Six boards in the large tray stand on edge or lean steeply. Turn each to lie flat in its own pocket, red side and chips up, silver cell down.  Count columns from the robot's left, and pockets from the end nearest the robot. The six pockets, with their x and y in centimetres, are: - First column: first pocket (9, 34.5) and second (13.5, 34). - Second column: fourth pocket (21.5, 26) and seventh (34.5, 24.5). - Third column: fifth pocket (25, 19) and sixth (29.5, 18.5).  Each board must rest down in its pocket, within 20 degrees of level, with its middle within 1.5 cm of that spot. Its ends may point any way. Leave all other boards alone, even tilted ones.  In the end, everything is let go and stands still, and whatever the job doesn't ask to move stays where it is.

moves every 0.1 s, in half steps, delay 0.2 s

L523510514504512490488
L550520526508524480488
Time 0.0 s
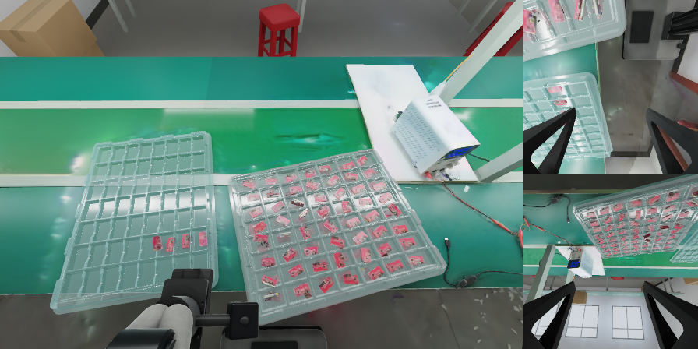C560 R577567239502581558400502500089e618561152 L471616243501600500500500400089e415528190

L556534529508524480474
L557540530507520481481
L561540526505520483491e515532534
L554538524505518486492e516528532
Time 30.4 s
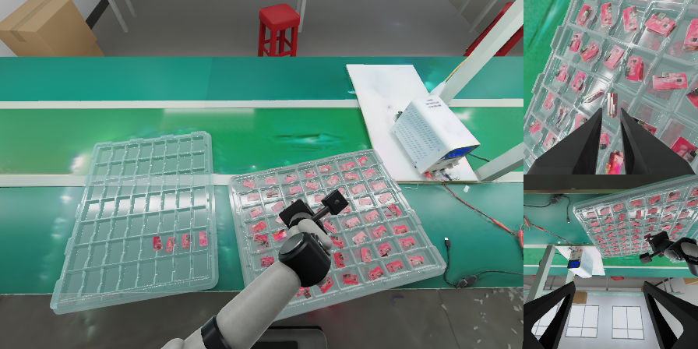C560 R577567239502581558400502500089e618561152 L528641299522582554561532427022e464586214

L501512504
L509506506
L507504507
L506508506
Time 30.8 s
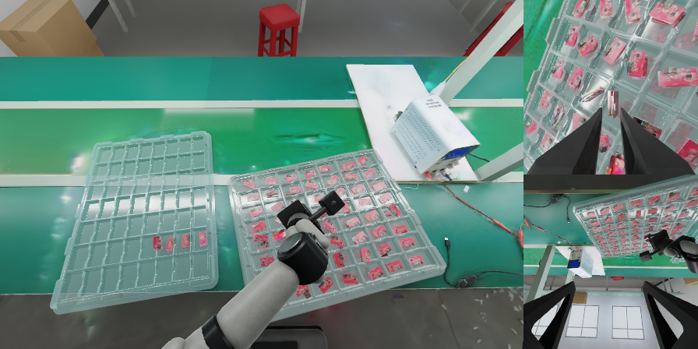C560 R577567239502581558400502500089e618561152 L528644300521582553561532427022e465586214

L503508506
L503510503
L503506503
L501504501500502500495
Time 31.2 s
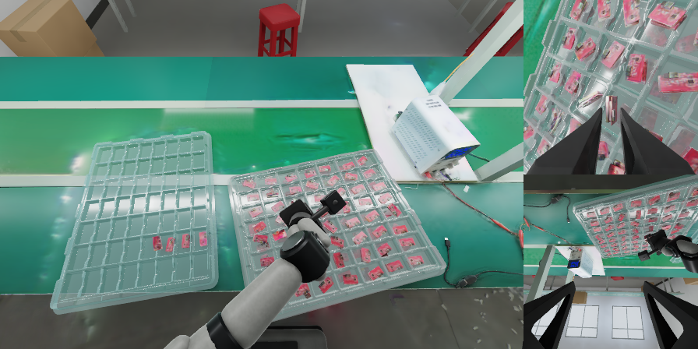C560 R577567239502581558400502500089e618561152 L529645301521582553560532427022e467586215

L501502499500502500495
L497502500499500501492
L497504500499500501492
L497504500499500501493
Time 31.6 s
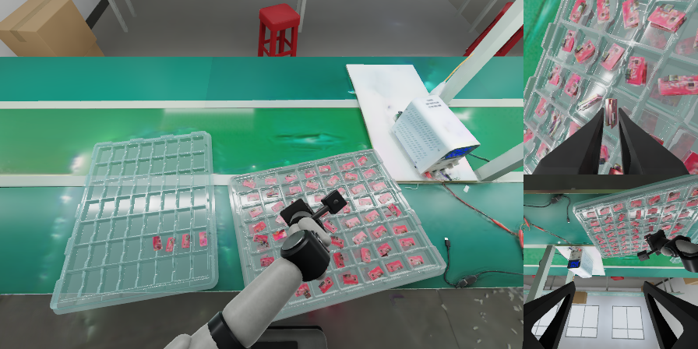C560 R577567239502581558400502500089e618561152 L529645301522582553560532426014e467585215

hold
hold
hold
hold
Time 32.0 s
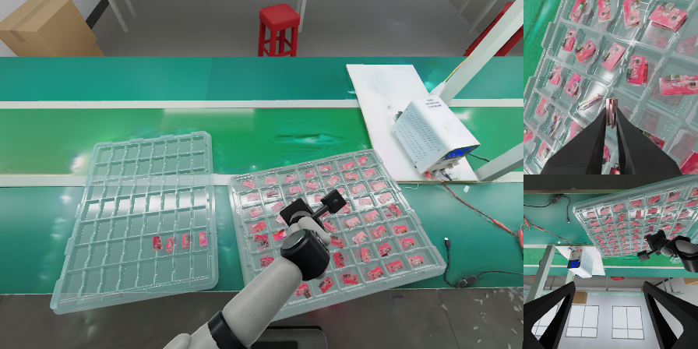C560 R577567239502581558400502500089e618561152 L529645301521582553560532426012e466584216

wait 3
L497498497490510493500
L497494494483520486500
L490494499480524486500
L489496500481524488500
L496494499481524488500
L497496497480524489500
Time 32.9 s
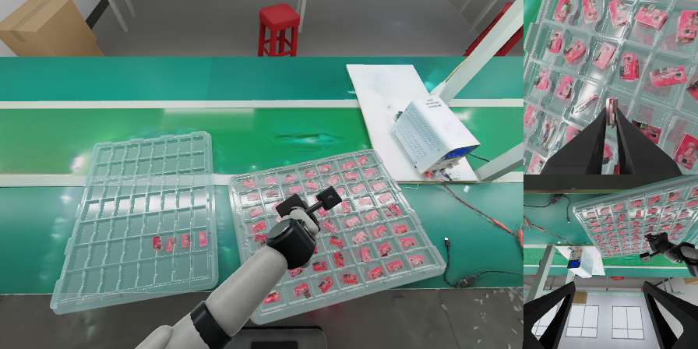C560 R577567239502581558400502500089e618561152 L529645300536586536549515414012e462579219

L503492500479526490500
L507488501479526490500
L508492500479526490500
L511490500479526490500
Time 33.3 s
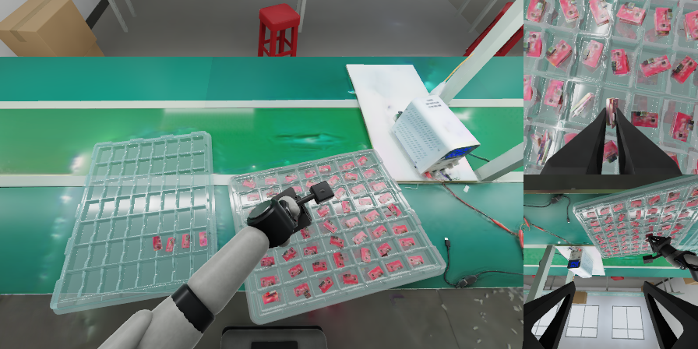C560 R577567239502581558400502500089e618561152 L527645299548587511531495405012e462571223

L508494500489514495506
L507492507499504499506
L503496511510502501509
L500500514517502503506
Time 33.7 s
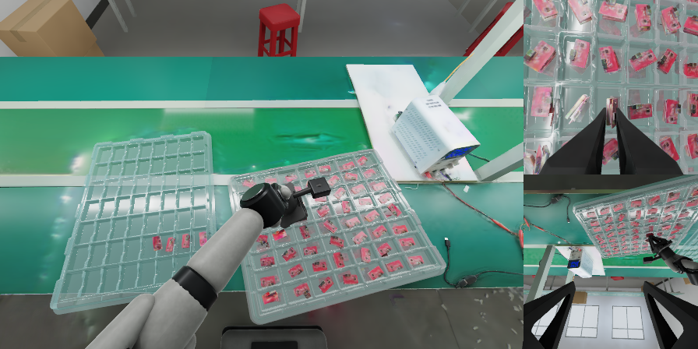C560 R577567239502581558400502500089e618561152 L527645299550587500523487404017e465567226

L499496516523500502500
L497500509521500504500
L499494507520500502500
L499486510520500502500
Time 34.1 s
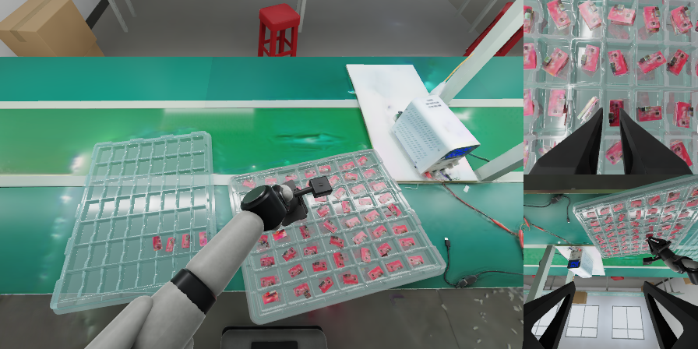C560 R577567239502581558400502500089e618561152 L527645302548587512523500403021e462568225

L500478506520510502500
L503474500518520504500
L494480506520524502500
L489482514523526502500
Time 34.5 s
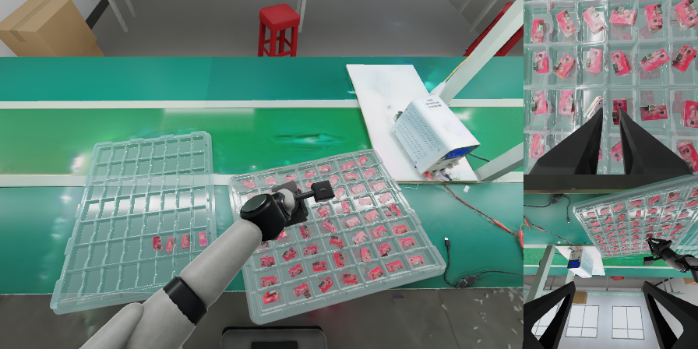C560 R577567239502581558400502500089e618561152 L527642302547586518515513402021e458569223

L483488512521528504500
L483492506518528504500
L482488513518526504500
L475490517518526504500
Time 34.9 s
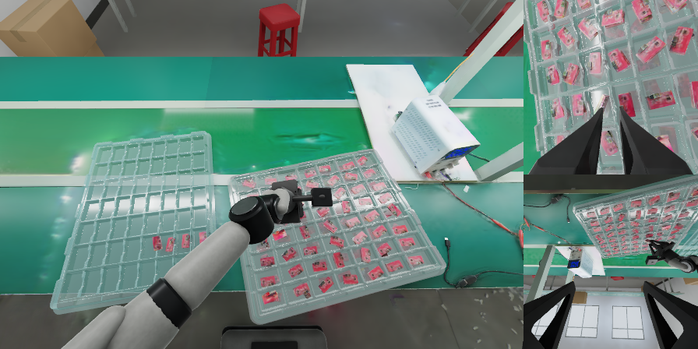C560 R577567239502581558400502500089e618561152 L525640304549584521498526403021e455567223

L483492509511516503500
L485494507511514503500
L489488512514520503500
L490490510513516501500
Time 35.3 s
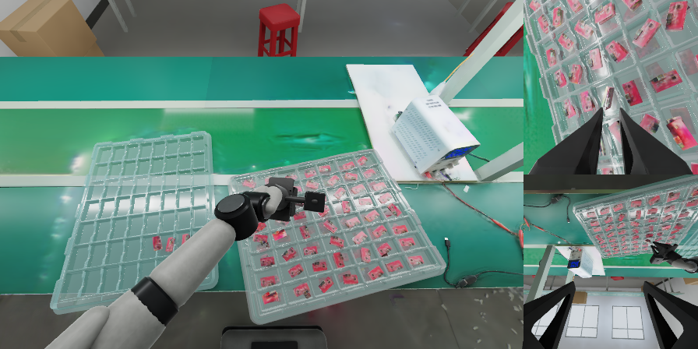C560 R577567239502581558400502500089e618561152 L521639306550584522483534408021e453565223

L490492510513516501500
L493490510517522503500
L499494510513514501500
L511494508506504497500
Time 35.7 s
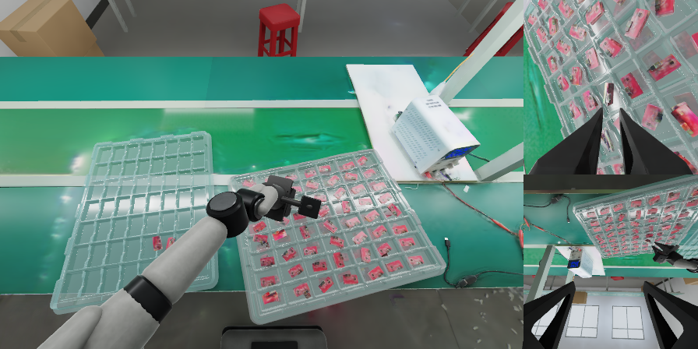C560 R577567239502581558400502500089e618561152 L519640307551584522469541414021e453565223

L516498504
L521496504
L517496503
L513496501
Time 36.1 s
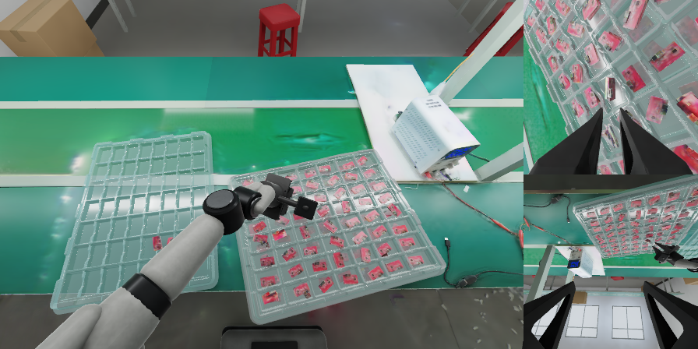C560 R577567239502581558400502500089e618561152 L519640308550583523468543416021e454564224

L510496501
L509494503
L509494503
L507494501
L509494503
L508494500
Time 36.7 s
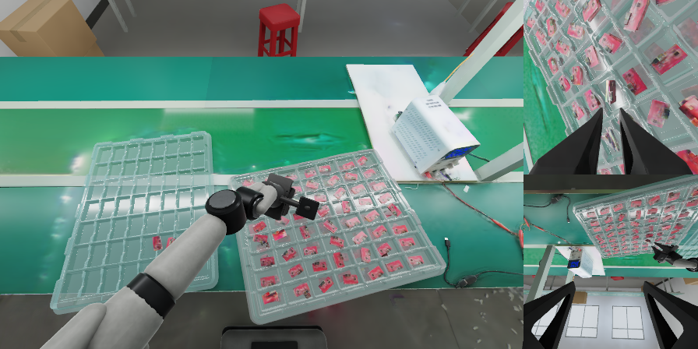C560 R577567239502581558400502500089e618561152 L520640308551583523468543416021e455565224

L506496500
hold
hold
L504502501499500501500
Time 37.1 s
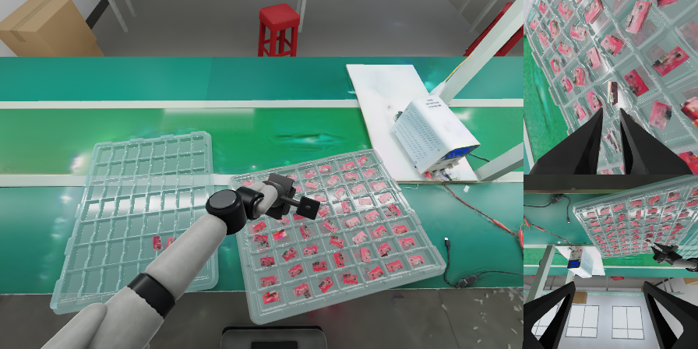C560 R577567239502581558400502500089e618561152 L520640308551583523468544416021e455565224

L506506503496500501500
L509506503493498502500
L506508503492498503500
L506510503493498504500
L506508503493500504500
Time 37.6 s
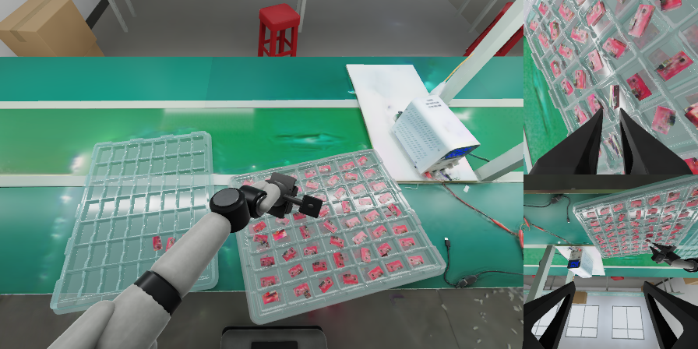C560 R577567239502581558400502500089e618561152 L522641309551584521469541414021e458565225

L506508500
L504508501
L506510500
L504510501
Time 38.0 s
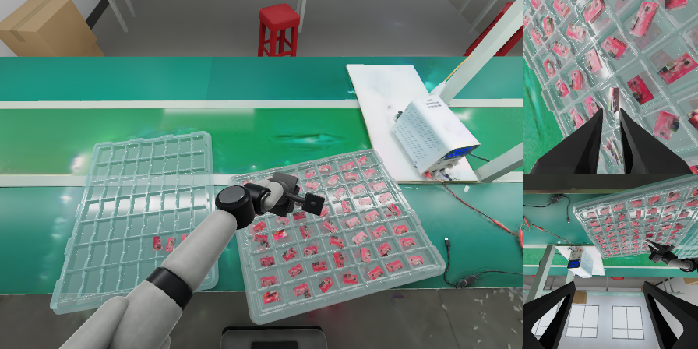C560 R577567239502581558400502500089e618561152 L523642309550585519468538413021e461565226

L506512500
L504512499
L504508499
L503506500
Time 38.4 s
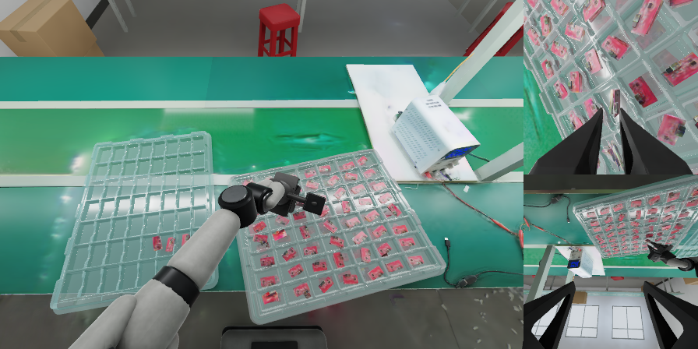C560 R577567239502581558400502500089e618561152 L524644310549585519468538413021e463566227

L504508501
L504510501
L506510500
L506506500500500500495
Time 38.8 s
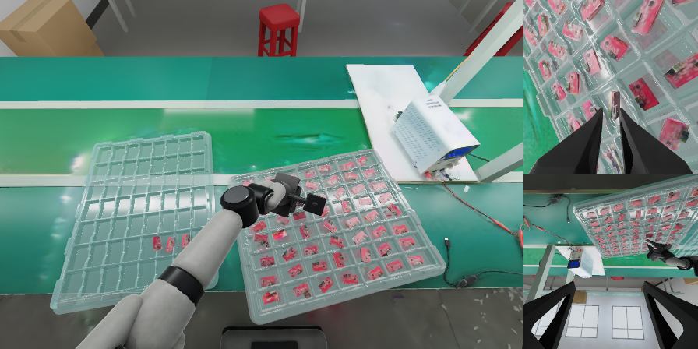C560 R577567239502581558400502500089e618561152 L525645310549585519468538413021e465566227

L503504500500500500495
L500502500500500500492
L497502500500498500493
L497502500500498500495
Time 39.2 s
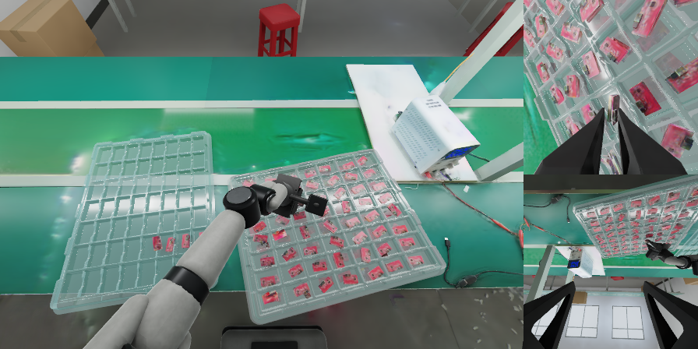C560 R577567239502581558400502500089e618561152 L525646310549585519468538413014e466566227

L497502500
hold
hold
hold
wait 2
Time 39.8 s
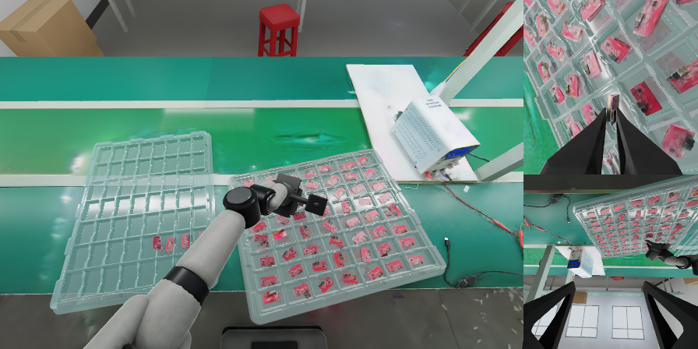C560 R577567239502581558400502500089e618561152 L525646310549585519469538413012e466566227

hold
L497496500493488502500
L494494500486474506500
L504494496483472506500
L510494496482472505500
L508492497482472502500
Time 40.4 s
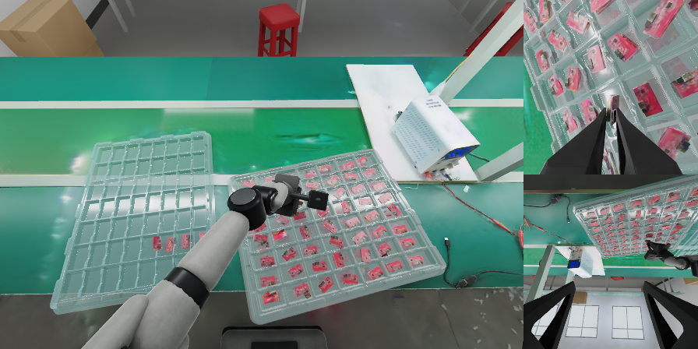C560 R577567239502581558400502500089e618561152 L525646310545587520483530406012e465566227

L510492498482474502500
L511496497482474499500
L511498494482472496500
L503500497480470498500
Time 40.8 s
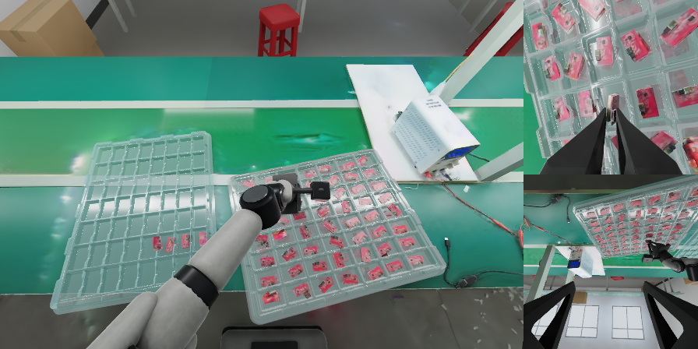C560 R577567239502581558400502500089e618561152 L525645310539590518503518402012e468566227

L501500499482470499500
L510498496483470495500
L511496497483470492500
L506500500484470493500
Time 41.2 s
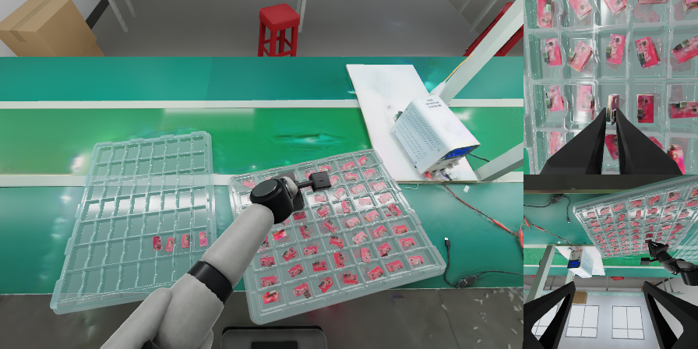C560 R577567239502581558400502500089e618561152 L524645310537592515526506403012e472565228

L506504497483470495500
L510500498489484495506
L511494503497496497506
L500496508509502503509
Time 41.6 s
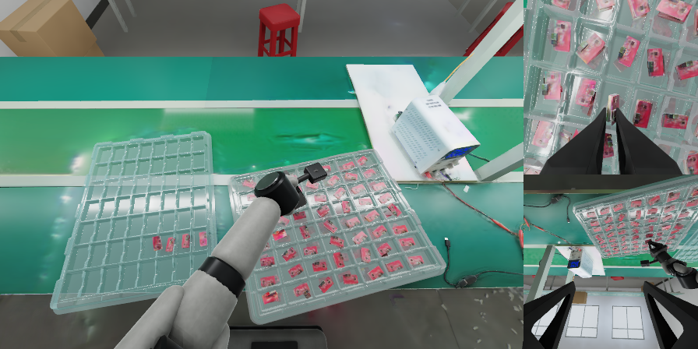C560 R577567239502581558400502500089e618561152 L524646310538592513544494410014e475565229

L492500511514502505506
L490496513517500508500
L490502504516500510500
L494494506517500508500
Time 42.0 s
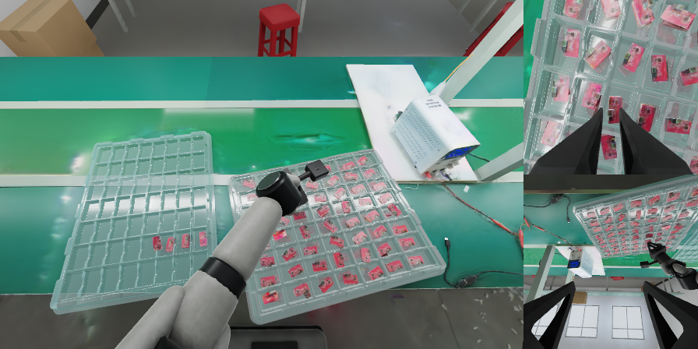C560 R577567239502581558400502500089e618561152 L523645312535591521544503410021e474566228

L496488507517500508500
L494484506512510511500
L497482503506520514500
L480478503503524517500
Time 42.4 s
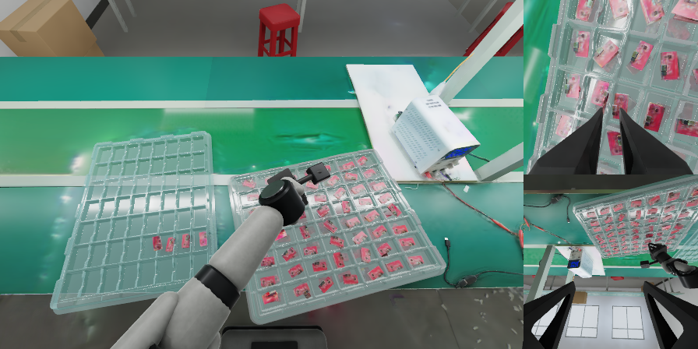C560 R577567239502581558400502500089e618561152 L523643313529591529540516410021e470567227

L463474509506524517500
L444484507505522515500
L443490504503518514500
L452490504502516513500
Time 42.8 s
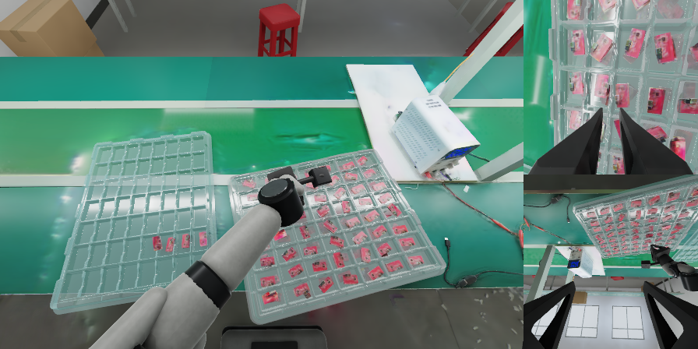C560 R577567239502581558400502500089e618561152 L517640313525593527525521405021e466564227

L477492503502510507500
L484492502503510506505
L484494499502512507505
L477496500502512507500
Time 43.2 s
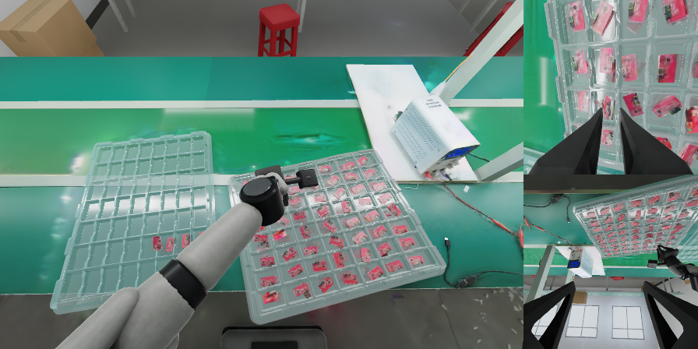C560 R577567239502581558400502500089e618561152 L510640313521594527517523404023e461561227

L479496505502510507500
L484496502500508506500
L494496500501506504500
L497500503
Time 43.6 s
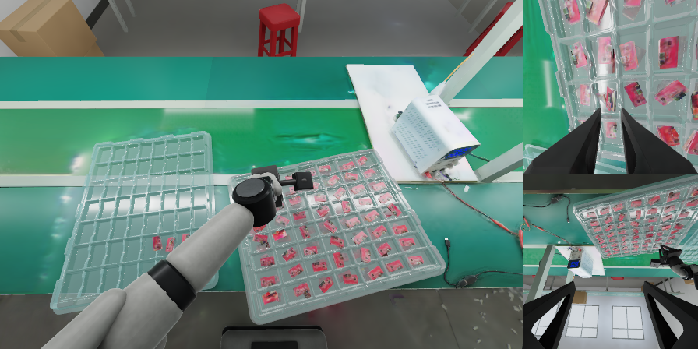C560 R577567239502581558400502500089e618561152 L507639313519595526510524404025e459560227

L503504503
L507506504
L509506506
L509504503
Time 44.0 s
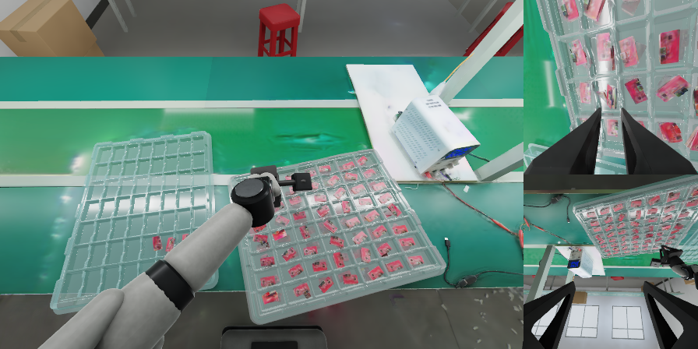C560 R577567239502581558400502500089e618561152 L506640313518595526509525404025e459560227

L507500501
L506498503
L503498503
L503498503
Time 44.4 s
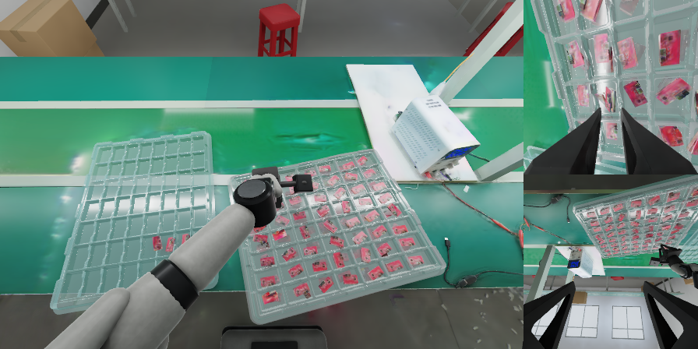C560 R577567239502581558400502500089e618561152 L506641313518595526508525404025e460560227

hold
hold
L503502503500502500500
L503506503
L504510501
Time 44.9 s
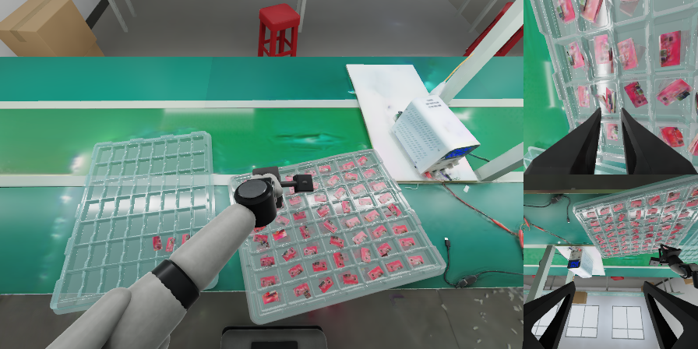C560 R577567239502581558400502500089e618561152 L507641314518595526507526404025e461560227

L504512501499502499500
L506512500
L503510500
L503512500
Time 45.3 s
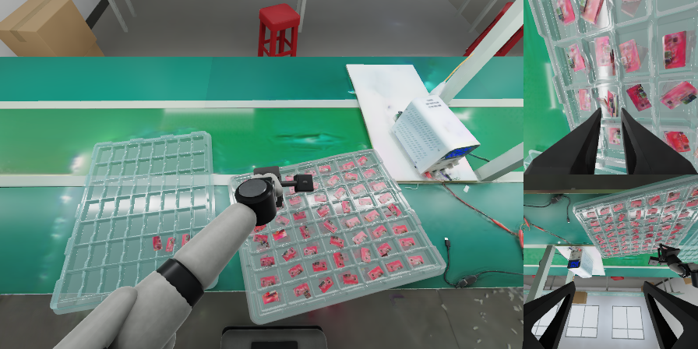C560 R577567239502581558400502500089e618561152 L507643315518595526506526404025e463561228

L504512501
L503512500
L506512500
L503508500
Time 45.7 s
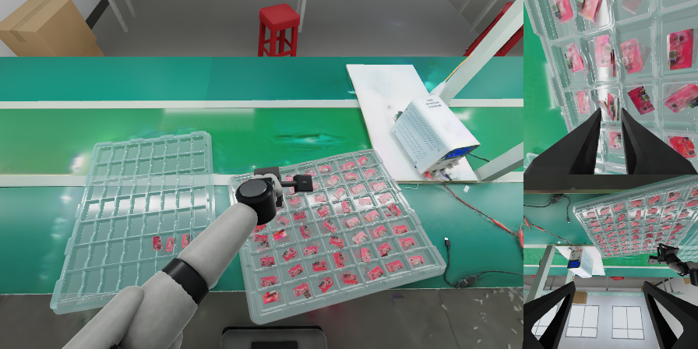C560 R577567239502581558400502500089e618561152 L508644315518595526506525403025e465561228

L503506500
L501502504
L499500507
L500500506
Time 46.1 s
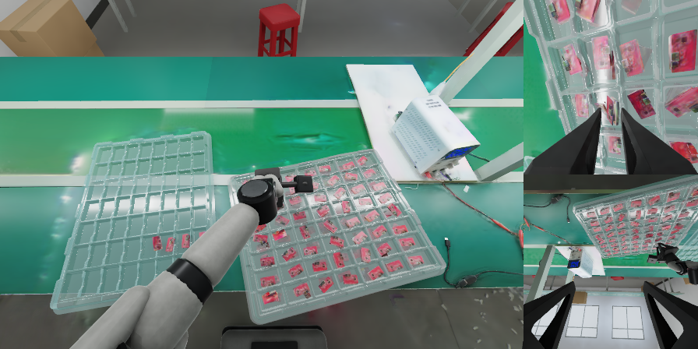C560 R577567239502581558400502500089e618561152 L508645316518595526506525403025e466562228

L502500507
L503500508
L503500506
L503500500497502500495
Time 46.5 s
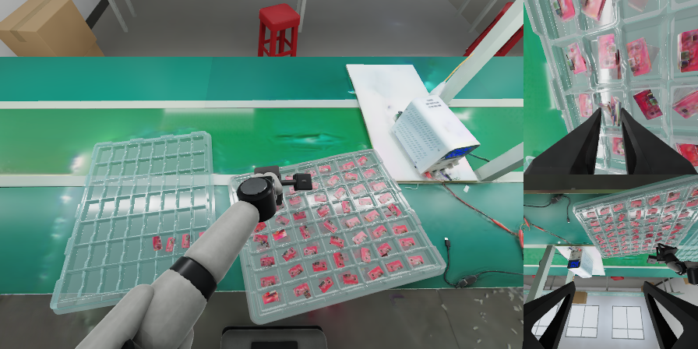C560 R577567239502581558400502500089e618561152 L508646318518595526507525404025e468561229

L501500499499502501495
L500498500500500500492
L500498500500500500492
L499498499500500500492
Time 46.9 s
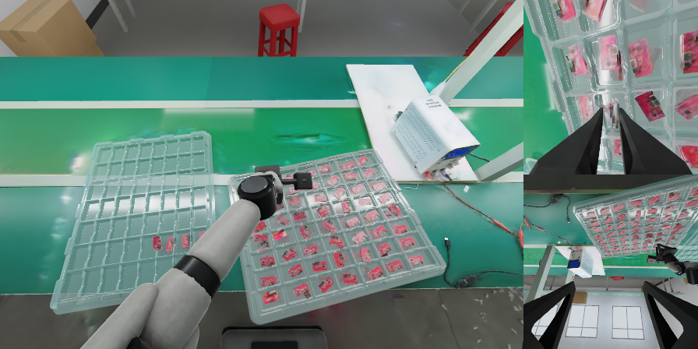C560 R577567239502581558400502500089e618561152 L508646318519595526506525403018e469561229

L499500499500500500495
hold
hold
hold
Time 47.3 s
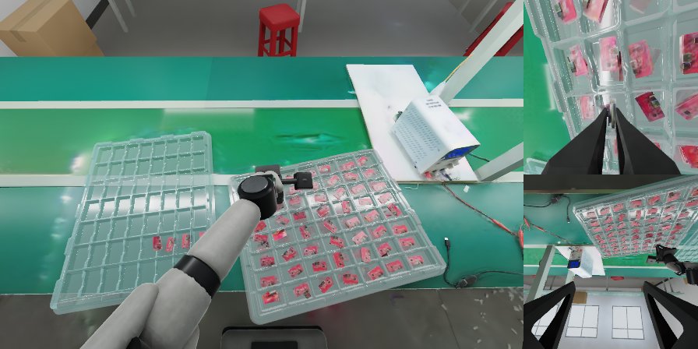C560 R577567239502581558400502500089e618561152 L508646318519595526506525403011e469561229

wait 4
L496500501507490501500
L489498503516482501500
L490502502520478502500
L486514497517478505500
L494514494509488503506
